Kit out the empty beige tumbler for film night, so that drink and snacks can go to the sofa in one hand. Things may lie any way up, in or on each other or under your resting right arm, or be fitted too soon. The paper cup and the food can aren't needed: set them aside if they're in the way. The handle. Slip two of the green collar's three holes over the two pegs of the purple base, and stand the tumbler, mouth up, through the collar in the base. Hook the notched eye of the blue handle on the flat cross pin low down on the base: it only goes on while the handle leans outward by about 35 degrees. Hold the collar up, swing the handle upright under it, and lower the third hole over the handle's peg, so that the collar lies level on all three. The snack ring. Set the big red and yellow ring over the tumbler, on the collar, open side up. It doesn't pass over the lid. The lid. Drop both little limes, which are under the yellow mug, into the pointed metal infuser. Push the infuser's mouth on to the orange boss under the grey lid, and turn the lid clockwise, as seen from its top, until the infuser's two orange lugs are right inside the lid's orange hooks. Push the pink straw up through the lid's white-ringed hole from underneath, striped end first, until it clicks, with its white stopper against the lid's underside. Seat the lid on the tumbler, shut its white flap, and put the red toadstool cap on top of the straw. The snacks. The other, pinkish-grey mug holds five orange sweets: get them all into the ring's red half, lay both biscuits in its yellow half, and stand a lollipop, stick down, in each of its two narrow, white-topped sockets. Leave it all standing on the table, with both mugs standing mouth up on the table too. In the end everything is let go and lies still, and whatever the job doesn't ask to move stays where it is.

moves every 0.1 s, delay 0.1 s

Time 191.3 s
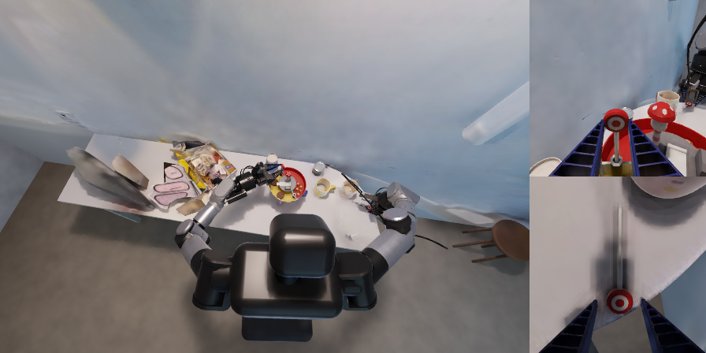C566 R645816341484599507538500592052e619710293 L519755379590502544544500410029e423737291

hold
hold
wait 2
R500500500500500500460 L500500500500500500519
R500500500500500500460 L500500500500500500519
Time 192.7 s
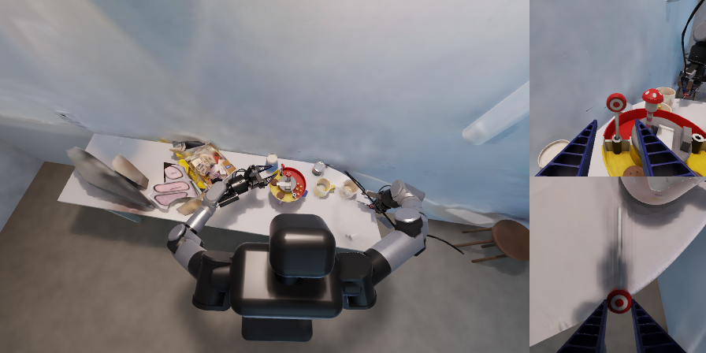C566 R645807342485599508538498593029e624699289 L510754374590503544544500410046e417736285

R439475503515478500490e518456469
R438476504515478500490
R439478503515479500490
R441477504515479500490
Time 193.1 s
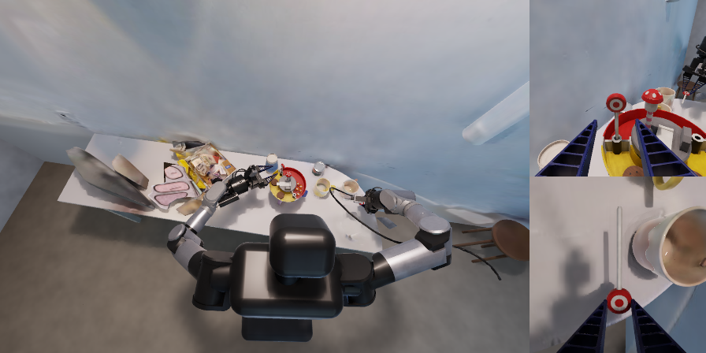C566 R627797344484596522514480597029e631683279 L510754374590503544544500410046e417736285

R442478503515479499490
R443477504516480499490
R442477503515479500490
R443477503515479500490
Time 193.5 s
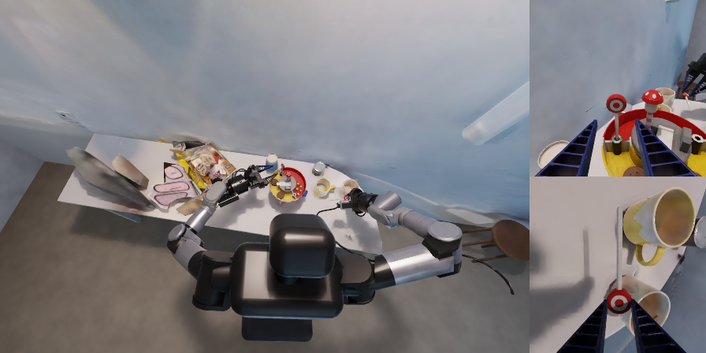C566 R602787347476589539481456588029e632677273 L510754374590502544544500410046e417736285

R443477504516480499490e503506494
R443478502515480499490
R445477501516479499490
R446477500518478499490
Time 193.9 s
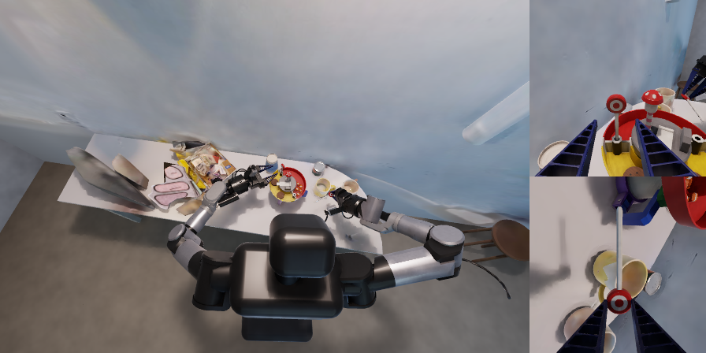C566 R580778349465579550456439566029e633679271 L510754374590502544544500410046e417736285

R450477498519479499490
R453478496519479500490
R457479494519480500490
R460479494520480499490
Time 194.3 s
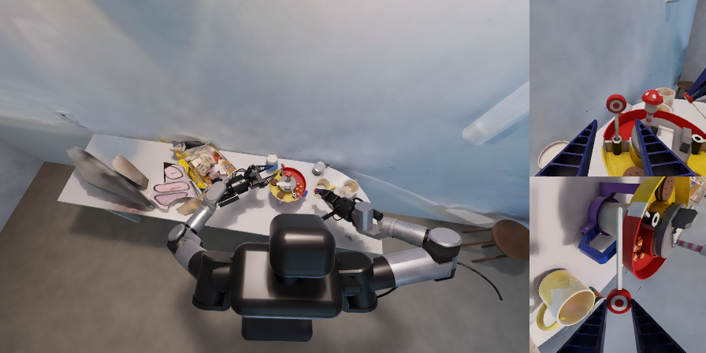C566 R562769350452566557441427534029e634683271 L510754374590502544544500410046e417736285

R463478494521481500490
R466478494521482501490
R469479494520482501490
R470480494521482500490
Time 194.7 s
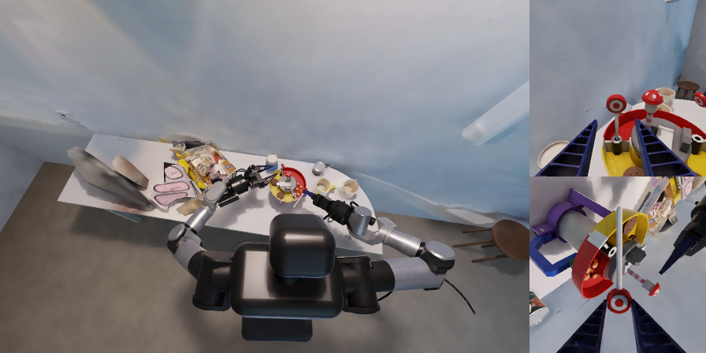C566 R546761347435549558435424492029e635699262 L510754374590502544544500410046e417736285

R472481495522482499490
R475482495521482499490
R481484497522483497490
R484486498523483496490
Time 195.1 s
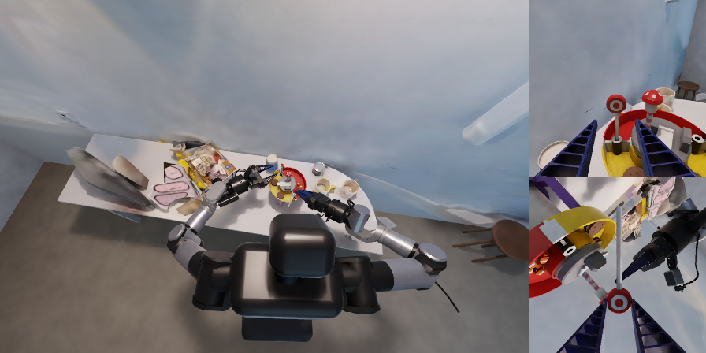C566 R533751345420531550443437448029e633707263 L510754374590502544544500410046e417736285

R490489500523484495490
R494490502523485495490
R500493504524487494490
R504494505525487493490
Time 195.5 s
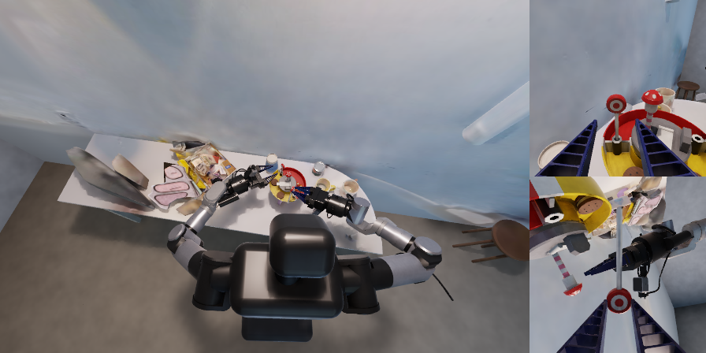C566 R529747344412523541453460421029e632709268 L510754374590502544544500410046e417736285

R509497506524488492490
R513498507525489491490
R510500505514494495490
R504500503503499498490
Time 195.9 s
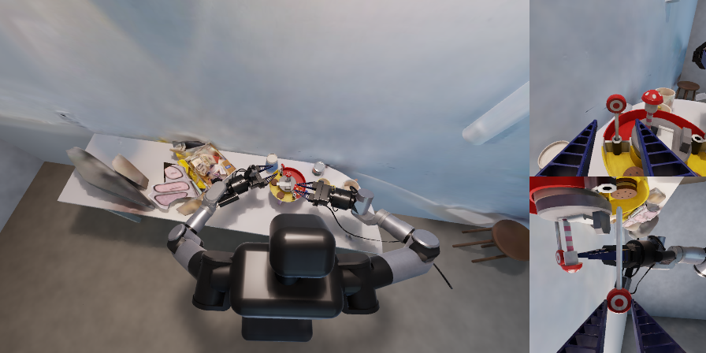C566 R532745346407519533466497406029e631707274 L510754374590502544544500410046e417736285

hold
hold
hold
hold
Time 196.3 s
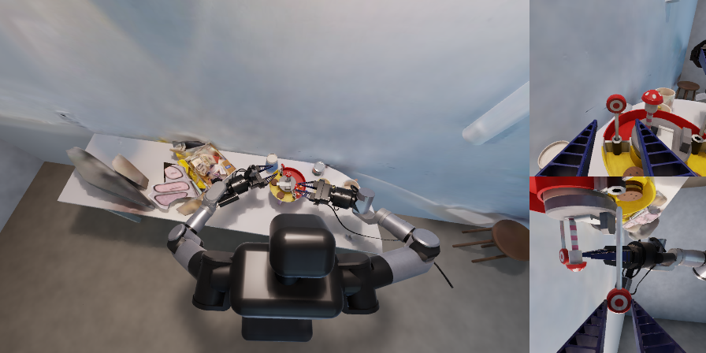C566 R533745347408520532467500406029e631706274 L510754374590502544544500410046e417736285

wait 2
R502504500
R505508500
R504507500
R501503500e499498503
Re499497504
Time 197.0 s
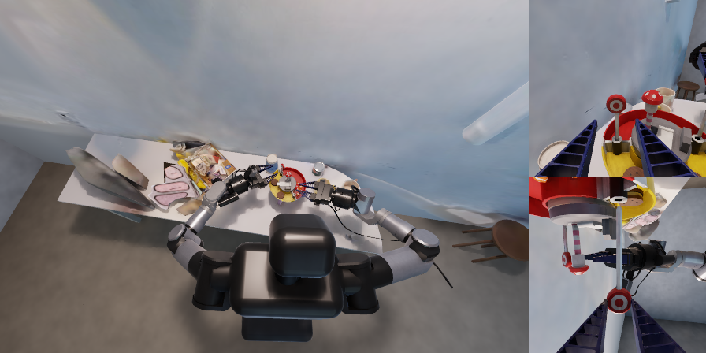C566 R534747347408520532467500406029e631706274 L510754374590502544544500410046e417736285

hold
hold
R501502500
R501505501
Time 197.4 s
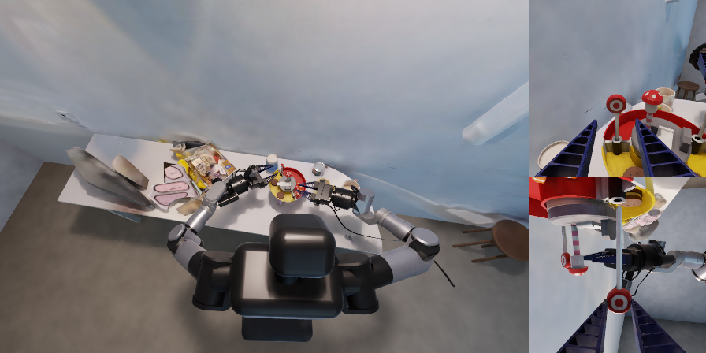C566 R534747347408520532467500406029e631706275 L510754374590502544544500410046e417736285

R500506501
R499506500
R500506499e498495508
R500506499e498492510
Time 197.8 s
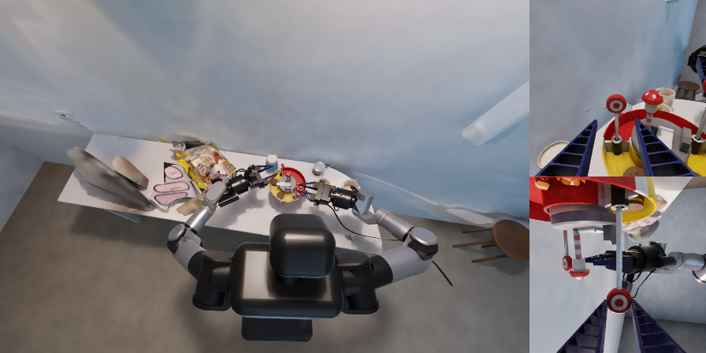C566 R534748348408520532467500406029e630707275 L510754374590502544544500410046e417736285

R500507500
R500506500
R500506500
R500506500e497497508
